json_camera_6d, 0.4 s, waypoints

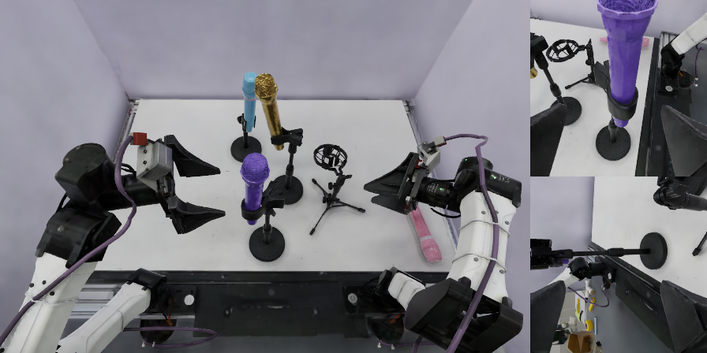R 255 36 663, -78 -26 57, 47 36 80, 91. L -93 25 530, 98 -14 16, 20 81 -55, 91. Camera 858, 0 -52 -86
{"right": {"position": [0.255, 0.036, 0.663], "rotation": [0.412, -0.897, 0.158, 0.473, 0.359, 0.805], "gripper": 0.091}, "left": {"position": [-0.093, 0.025, 0.530], "rotation": [0.054, -0.565, -0.823, 0.200, 0.814, -0.546], "gripper": 0.091}}

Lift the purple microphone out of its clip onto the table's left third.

{"right": {"position": [0.187, 0.016, 0.632], "rotation": [0.003, -0.951, -0.310, 0.262, -0.298, 0.918], "gripper": 0.092}, "left": {"position": [-0.092, 0.030, 0.534], "rotation": [0.052, -0.562, -0.826, 0.189, 0.817, -0.544], "gripper": 0.092}}
